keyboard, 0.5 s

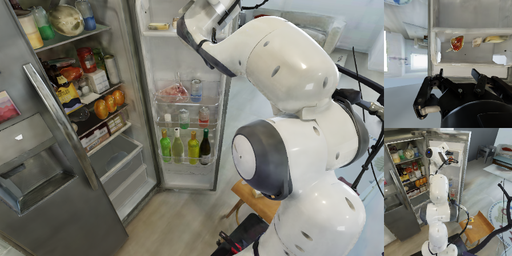R 41 126 874, 14 28 95, -99 3 14, 87. Camera 1756, 0 66 75, 100 0 0

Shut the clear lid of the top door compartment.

> d2 f1 w44 i2 q1
